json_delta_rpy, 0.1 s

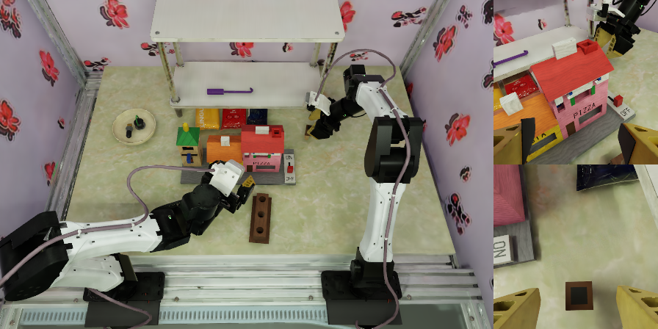R 464 -214 81, 11 61 -79, 98 -19 -1, 52. L 239 13 191, 82 -50 -27, -54 -84 -10, 61. Camera -166 -4 952, 49 -1 -87, -1 -100 0

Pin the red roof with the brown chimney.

{"right": {"position": {"x": -0.1, "y": -0.2, "z": -3.3}}, "left": {"grip": 0.64}}
